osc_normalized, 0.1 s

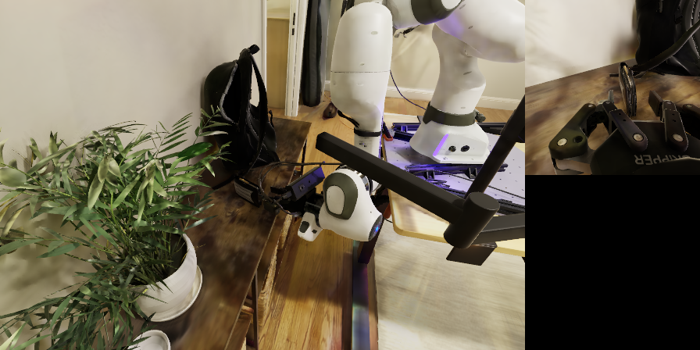R 487 244 92, 86 -43 -26, -46 -88 -9, 56. Camera 340 848 656, 20 -76 -62, -97 -26 0

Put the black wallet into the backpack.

[-0.001, 0.001, -0.004, -0.009, 0.003, 0.004, -0.28]
